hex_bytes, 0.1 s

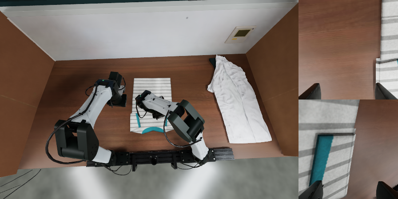R 108 740 193, 62 78 0, 77 -61 16, 49. L -182 694 241, 0 100 1, 100 0 -6, 50. Camera 804, 0 93 37, 100 1 0

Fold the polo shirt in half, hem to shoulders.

88384C7F484B87073B79687C80480A7FB82C8CE77E
